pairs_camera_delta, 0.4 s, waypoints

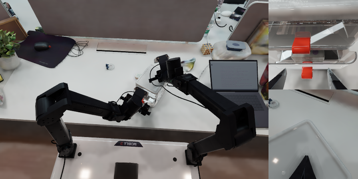R 131 -88 854, -30 -25 92, 93 -31 22, 0. L 37 62 859, 43 -27 86, 84 47 -28, 59. Camera 828, 2 -55 -83

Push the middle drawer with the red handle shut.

R: position x=+1 y=+5 z=+3 rotation rx=-1.4 ry=+0.7 rz=-0.1 | L: position x=+10 y=-14 z=+5 rotation rx=+2.1 ry=+1.5 rz=-0.7 grip=+1
